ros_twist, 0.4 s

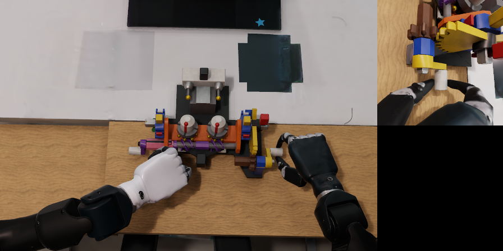R 469 -165 51, 27 52 -81, 93 6 35, 16, tips 10 95 161, 10 137 176, -5 100 117, -19 108 113, -38 117 111. L 402 60 68, 43 9 -90, 33 -94 6, 37, tips 10 100 159, 11 160 162, 26 112 111, 34 109 111, 57 108 108. Camera 119 -9 1117, 35 3 -94, 10 -100 0

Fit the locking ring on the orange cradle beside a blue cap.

right_twist: {linear: {x: 0.000, y: 0.000, z: 0.000}, angular: {x: 0.00, y: 0.00, z: 0.00}}
right_gripper: {position: 0.000}
right_thumb: {thumb_x: 0.000, thumb_y: 0.000, thumb_z: 0.000}
right_index: {index_x: 0.000, index_y: 0.000, index_z: 0.000}
right_middle: {middle_x: 0.000, middle_y: 0.000, middle_z: 0.000}
right_ring: {ring_x: 0.000, ring_y: 0.000, ring_z: 0.000}
right_little: {little_x: 0.000, little_y: 0.000, little_z: 0.000}
left_twist: {linear: {x: -0.038, y: 0.124, z: -0.031}, angular: {x: -0.48, y: 1.22, z: 0.45}}
left_gripper: {position: 0.043}
left_thumb: {thumb_x: 0.000, thumb_y: 0.000, thumb_z: 0.000}
left_index: {index_x: 0.000, index_y: 0.000, index_z: 0.000}
left_middle: {middle_x: 0.000, middle_y: 0.000, middle_z: 0.000}
left_ring: {ring_x: 0.000, ring_y: 0.000, ring_z: 0.000}
left_little: {little_x: 0.000, little_y: 0.000, little_z: 0.000}
